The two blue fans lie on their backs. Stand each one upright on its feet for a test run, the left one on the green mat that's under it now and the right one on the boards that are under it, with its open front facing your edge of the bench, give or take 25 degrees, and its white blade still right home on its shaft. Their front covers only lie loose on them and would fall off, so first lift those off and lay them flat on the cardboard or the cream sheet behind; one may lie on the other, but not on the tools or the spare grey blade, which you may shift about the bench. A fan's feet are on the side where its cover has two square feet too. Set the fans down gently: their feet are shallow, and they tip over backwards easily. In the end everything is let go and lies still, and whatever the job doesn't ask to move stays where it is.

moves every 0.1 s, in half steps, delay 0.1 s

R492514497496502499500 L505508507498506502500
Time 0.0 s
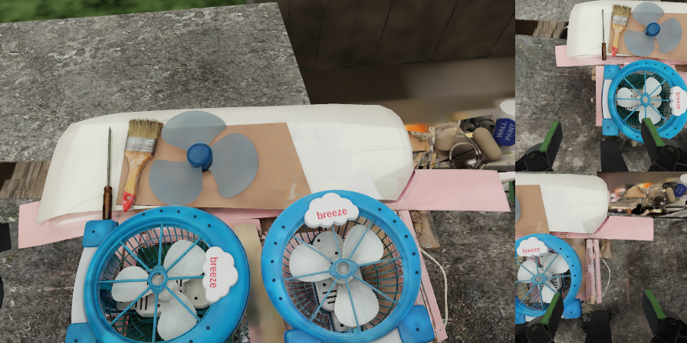C559 R587620316495588547599500511086e588575167 L421618299497588548599497512086e454575152

R487528494492506501500 L508516513495512503500
R466564483480514501476 L520538531489528506476
R449594476469520502476 L532556547482542510476
R430626468459526502480 L543576567478556511478
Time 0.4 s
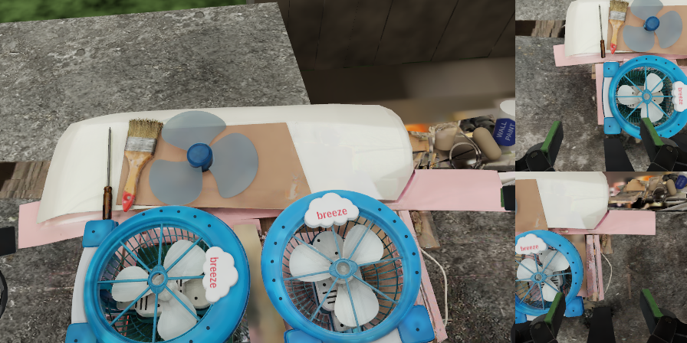C559 R585625315496591542600500508076e587573168 L422621300498589546600499505079e452572155

R420646464453530503490 L549588582474566514488
R420658464451530503500 L547592592469572516500
R424662467453530503500 L547592598469574518500
R435656474459526504500 L542592599467574517500
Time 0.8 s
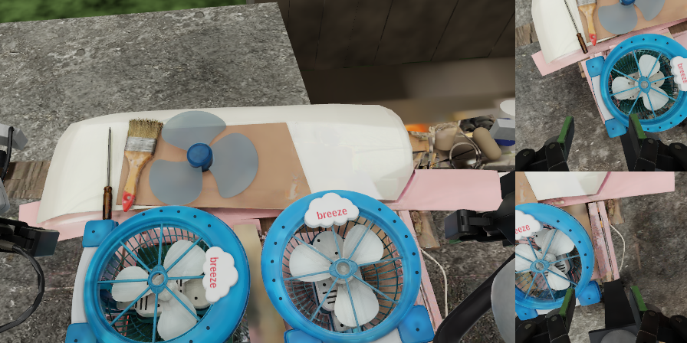C559 R574647309500598521600501493061e584565177 L430634308505594534596504473061e443561168

R443650486467522503500 L540592601469574518500
R458622494477516503500 L538596600469574520500
R468594497483512504500 L538602600469572520500
R477554503492508503500 L537616596471570520500
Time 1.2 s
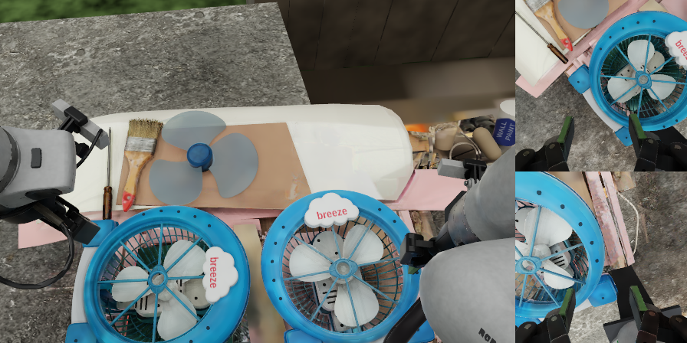C559 R567668305501600504599500484061e582555193 L438649319507598517579504439061e437550194

R483526506495506503500 L535628594473568518500
R487506506 L528626585478558515500
R489496508 L524618574480550513500
R489492508 L516584557487534508500
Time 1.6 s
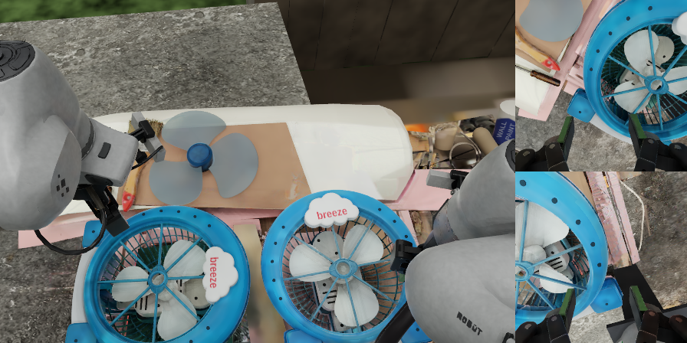C559 R566674304501600500598499482061e582552201 L443667329501600502555501417061e441548221

R489492508 L512554544491524505500
R491492507 L508522529496514501500
R495496505 L507502521500508498500
R498498502 L506492513
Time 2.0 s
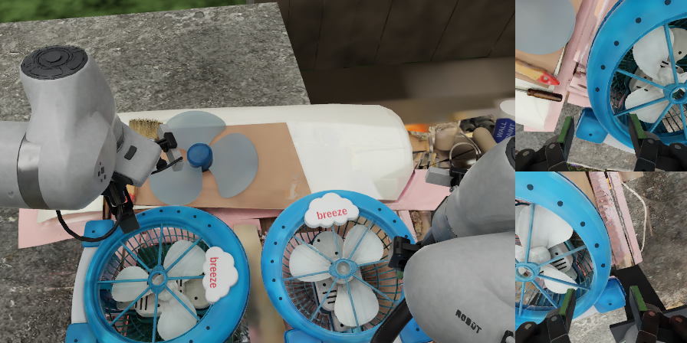C559 R565673305500600501598500481061e582552201 L444677334497600496545498411061e445550235

L507490509
L507492505
L507492505
L506494503
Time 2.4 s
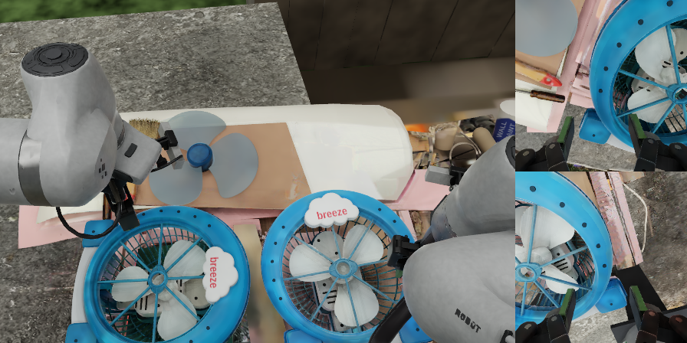C559 R565673305500600501598501481061e582552201 L444677335497600496544498410061e445551236

L506496501
L504496501
hold
hold
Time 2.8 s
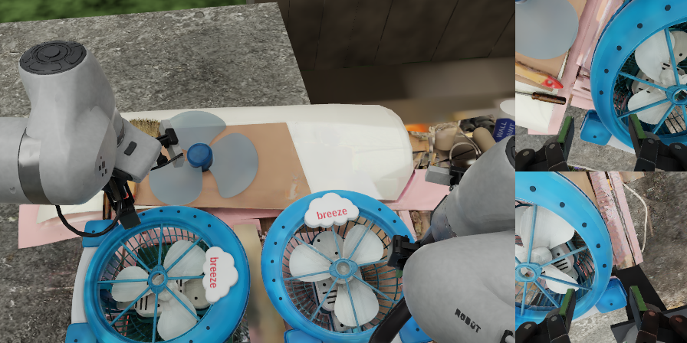C559 R565673305500600501598501481061e582552201 L445676336498600497544498410061e445551236

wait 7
R502512500 L501510496
R502522500 L501522494
R502544502 L503546492498500500500
R504564503 L503568492
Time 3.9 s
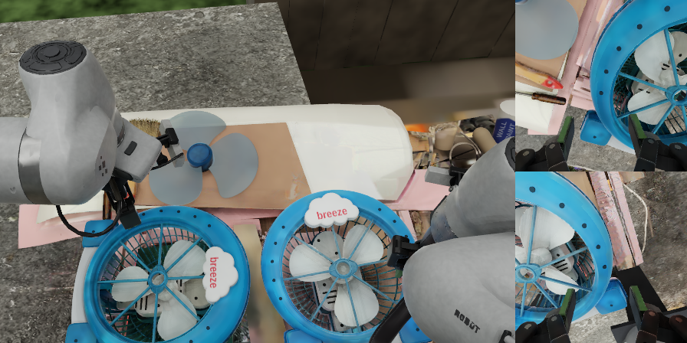C559 R565674306500600502598501481061e581551202 L445677336499600497544497410061e445551236

R504574503 L503582496
R503578505 L502588500
R501562506496500499460 L502572502500500502460
R501548506496502499460 L503556505500500502460
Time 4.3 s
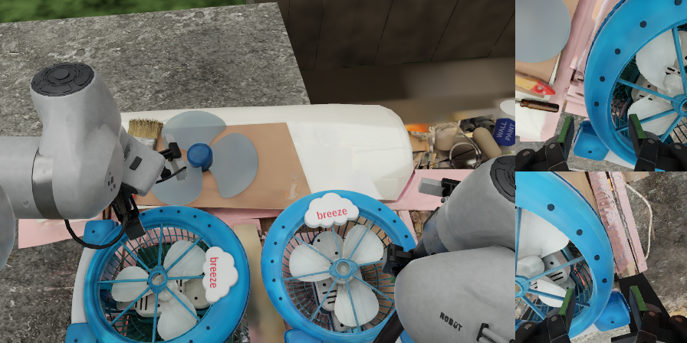C559 R565683306500600502598501481059e581549209 L445685334499600495544496410060e446552240

R503528505496502499460 L503536505500502502460
R503514505498502500460 L505522507502502500460
R505506507500500500463 L503516507502502500460
R505502509500500500473 L503514507502500500469
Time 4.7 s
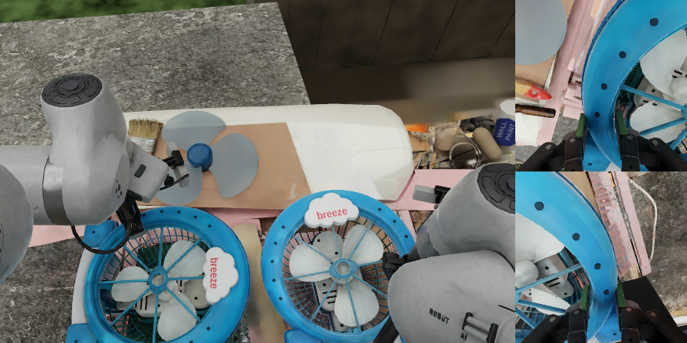C559 R565688306500600501598501480026e580548216 L445690334498600495544496410031e447553243

R505488509500500500476 L503500507502500500470
R505476509500500500476 L503488507502500500470
R505452521500500500476 L499462510502496500490
R508428531 L496436516502492500490
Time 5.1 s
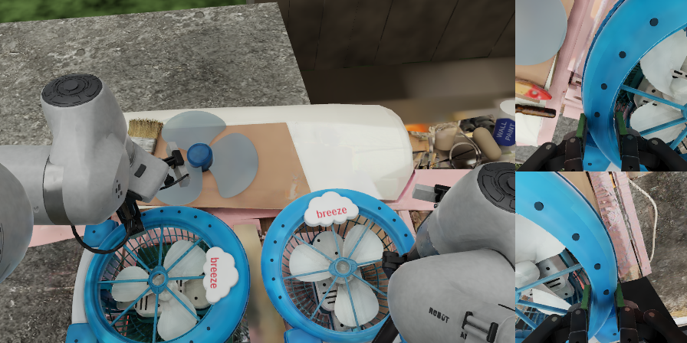C559 R564687306499600501598501480024e580548215 L445689334498600495544496410031e447553243

R510414572496502501490 L480412527502480500490
R513408607493504503490 L465396535500468502490
R518430644491504505490 L450406541500454502490
R522458669487504504490 L441422546499444504490
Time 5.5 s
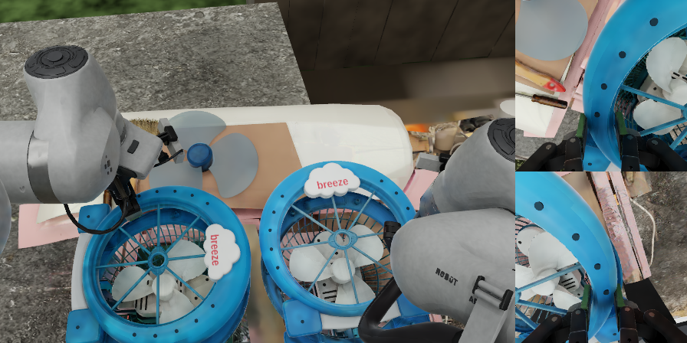C559 R563676316498600502598503478024e580548217 L444679340500600497551498414031e446552240

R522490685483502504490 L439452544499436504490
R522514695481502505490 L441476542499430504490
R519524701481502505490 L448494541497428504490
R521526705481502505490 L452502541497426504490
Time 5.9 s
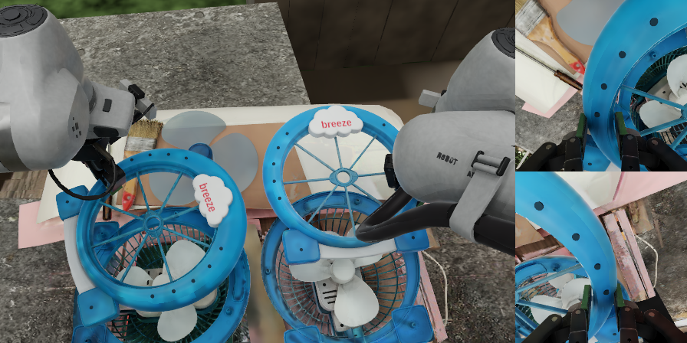C559 R564670341494600500596506474023e580548237 L436670346500600500575500433031e444552240

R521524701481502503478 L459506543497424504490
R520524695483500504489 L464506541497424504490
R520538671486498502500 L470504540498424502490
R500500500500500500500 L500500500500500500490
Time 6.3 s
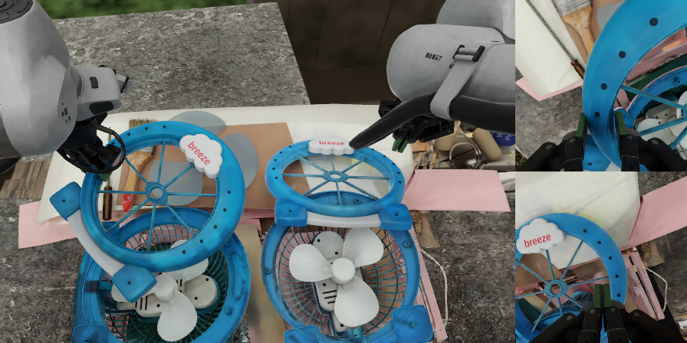C559 R565672369490599495595509471000e582555262 L430670352499600501593501464031e445553243

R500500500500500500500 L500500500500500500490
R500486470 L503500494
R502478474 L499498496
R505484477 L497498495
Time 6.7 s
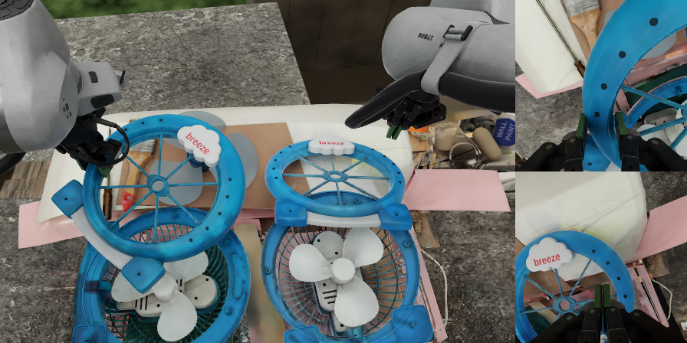C559 R564674375488599494595509471000e582559270 L430670353499600501594502467031e445554245

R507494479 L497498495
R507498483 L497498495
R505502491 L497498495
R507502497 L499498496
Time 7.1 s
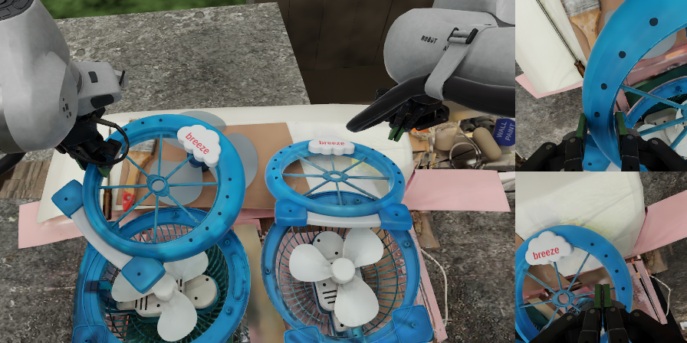C559 R564672372489599495595509471000e582558267 L430670353499600501594502467031e445554245

R504502503 L499498496
R503500505 L501498496
R501500504 L501498496
R499500504 L501498496
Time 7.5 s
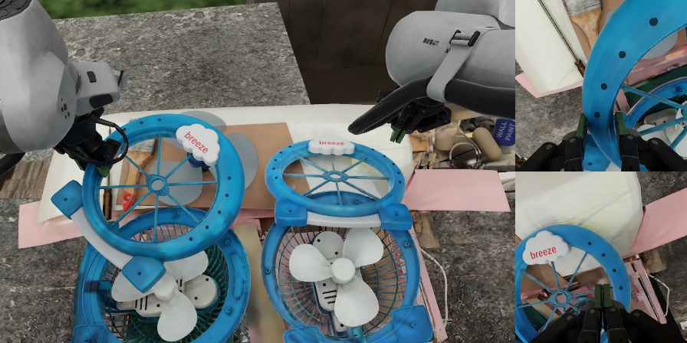C559 R565673372489599495595509471000e582557266 L430670353499600501595501468031e444554245

R497500504 L501498496
R497500504
R497500504
R497500504
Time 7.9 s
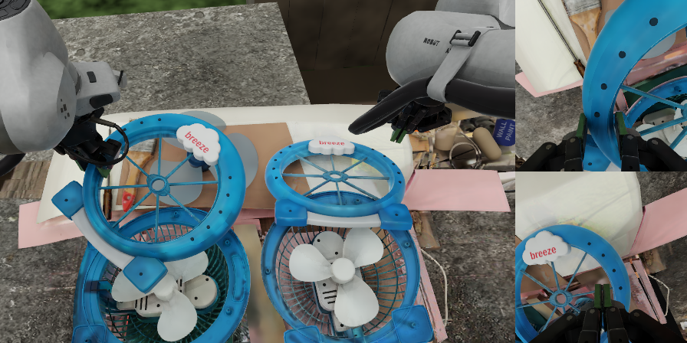C559 R565673372489599495595509470000e582557266 L430670352499600501595501469031e444554244

R497500504
R497500504
R499500504
R499500504
R499500504
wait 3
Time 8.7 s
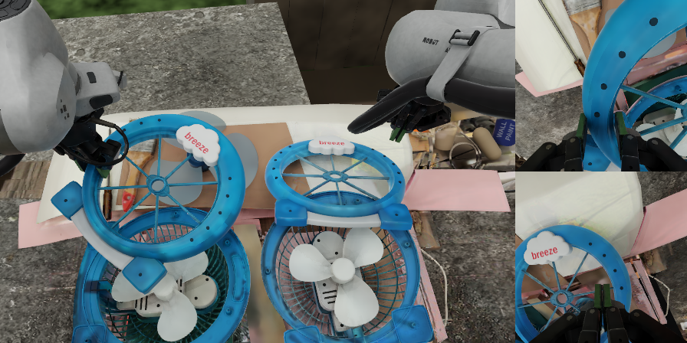C559 R565672372489599495595509471000e582557266 L430670352499600501595501468031e444554244

hold
R501504492496502497540 L497500504500492500490
R501504482493502495540 L495500507500484500490
R502506460483504491540 L491500517502466500490
R505506438476506486540 L486500524502452502490
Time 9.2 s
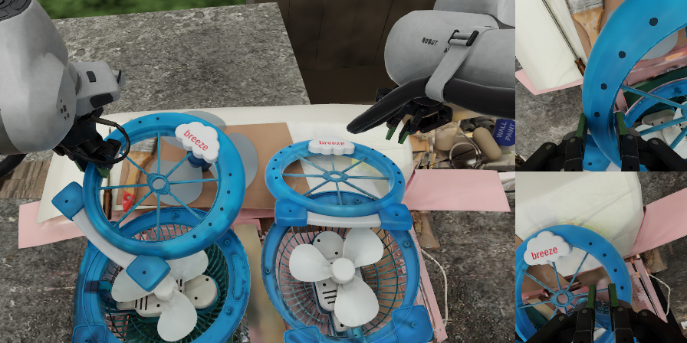C559 R564673371489599494595509470018e582557267 L430670352499600501596501473031e444554244

R509506426470508482539 L487500533502440502490
R511502423471508478529 L488502541502436502490
R513500423471508478519 L492506543502434502490
R515500421471508478510 L497510546500434502490
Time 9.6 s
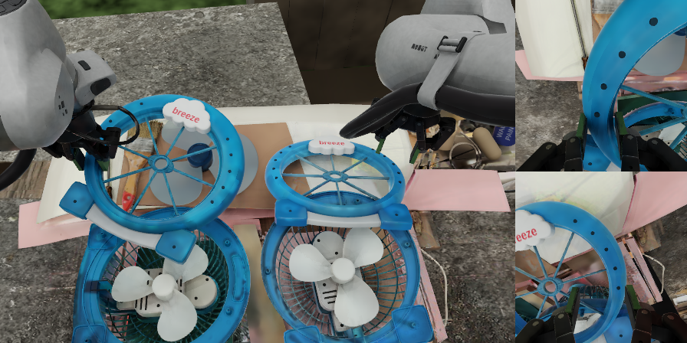C559 R563674361495598481594498465056e581557266 L429669354498600502600502503031e444554245

R516508432477506480500 L507510548500434502490
R517516442480504483500 L515510549500434502490
R517530452488502486500 L518508545498446502490
R516542458491500491500 L517508539498458502490
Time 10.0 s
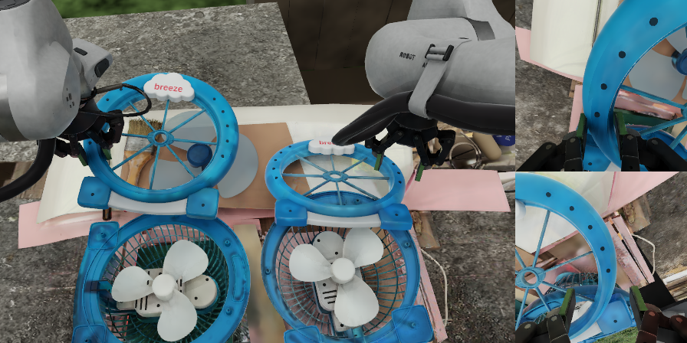C559 R563676353500596470592488463061e580557267 L430669358497600503593502536031e446555248

R516548460495500491500 L510506530498474502490
R515550466499500494500 L505506523498484502490
R514540474501498494460 L501506518498492500490
R513530478501498494460 L500504514
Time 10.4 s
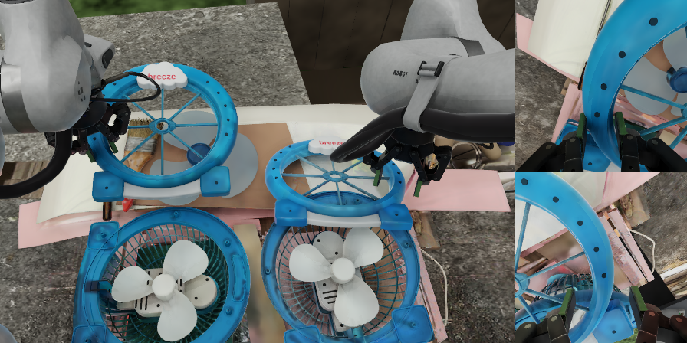C559 R564682348501594467592486463059e579558268 L432670361496600503587503548031e447557250

R512516486503498494460 L500504514
R512508490503498494460 L502504514
R511504492503498494463 L504504515
R511502492503498494473 L505506511
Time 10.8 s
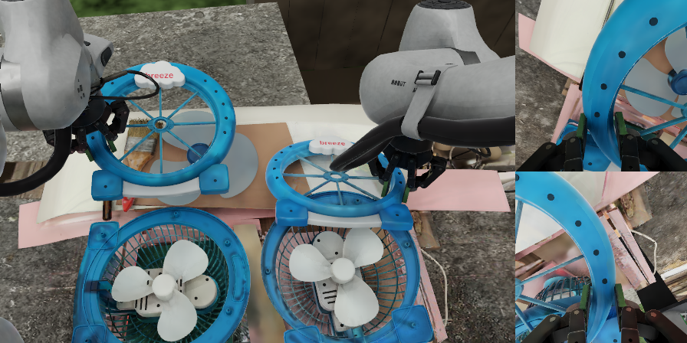C559 R564685347501594467592486463026e579558268 L431670362495600502587503549031e447557251

R512490490503498494475 L503504507
R512478490503498494475
R512450502505498495475
R512424512507498497490
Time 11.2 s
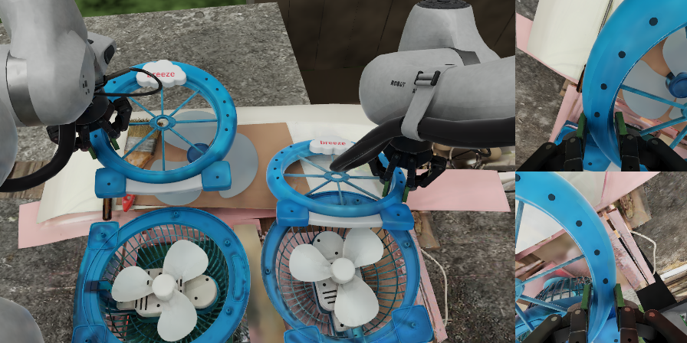C559 R564684347502595468592485463025e579558268 L432671363495600501586503550031e448558253

R513402548516496498490 L501498496
R517390579526492500490 L501498496
R518420600542488502490 L501498496
R520456610556482506490 L501498496
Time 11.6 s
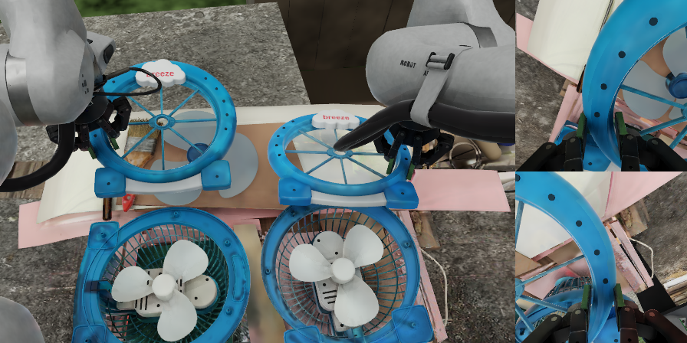C559 R565673356502597478592490462025e580556265 L431671363496600501586503550031e448558253

R520496610558482506490 L501498496
R522520600556482506490 L501498496
R522540584540486504490 L501498496
R519554578524488501490 L501498496
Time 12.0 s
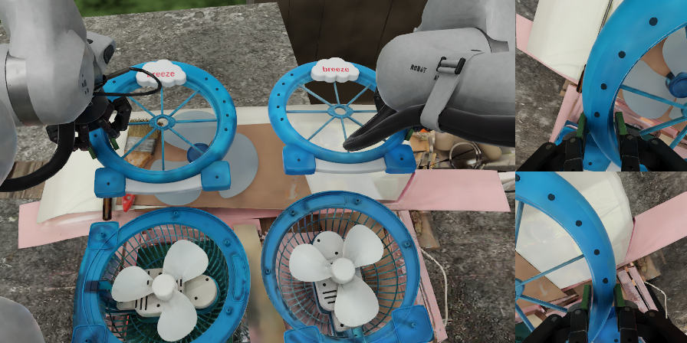C559 R566671375498600507594504467025e580556264 L431671363496600501587503550031e448558253

R514588555510492499490 L501498496
R510618540504494499490 L501498496
R508638527502494498490 L501498496
R507646519
